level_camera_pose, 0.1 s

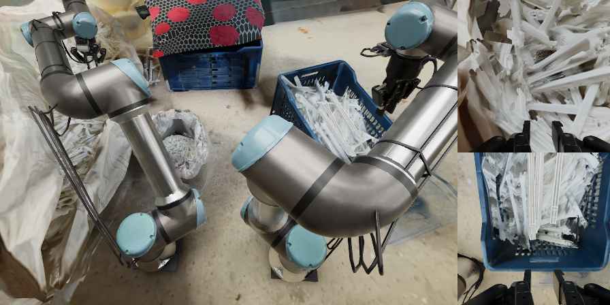R 454 555 483, 9 97 -23, 94 -1 33, 30. L -603 762 913, -19 98 -5, -96 -20 -20, 29. Camera 953, 0 85 52, 100 0 0
R613639371509597477594499533030 L349690478481598495404480480029

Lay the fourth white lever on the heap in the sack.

L352673478481598496404480480030
